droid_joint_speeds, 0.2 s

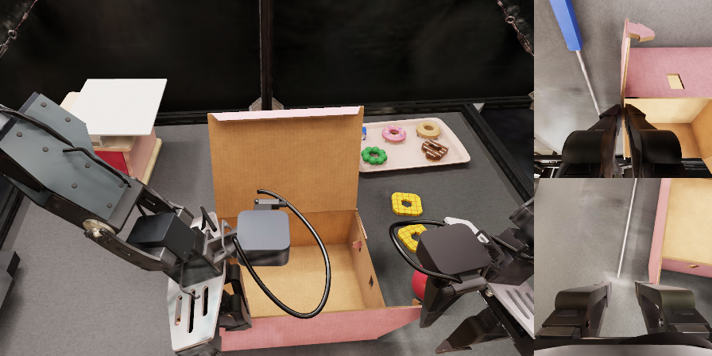R joints 20 -9 50 -9 22 16, -99 -148 78, -10 45 -89, 98 18 -2, 26. L joints -11 3 36 15 22 -22, -61 61 72, -2 -50 -86, 100 -1 -1, 2. Camera -314 55 530, 73 -6 -69, -8 -100 0

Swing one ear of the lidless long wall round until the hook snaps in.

[-0.28, -0.04, 0.09, 0.37, -0.11, -0.66, 0.59, 0.00, 0.00, 0.00, 0.00, 0.00, 0.00, 1.00]
